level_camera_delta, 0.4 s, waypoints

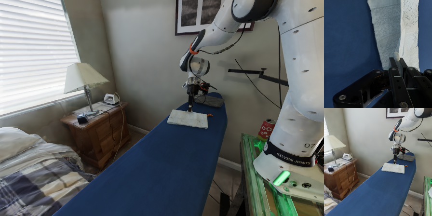R 178 355 700, -20 76 -62, -27 -65 -71, 9. Camera 388, -1 43 90, 100 1 0

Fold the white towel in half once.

R494498508501499502491
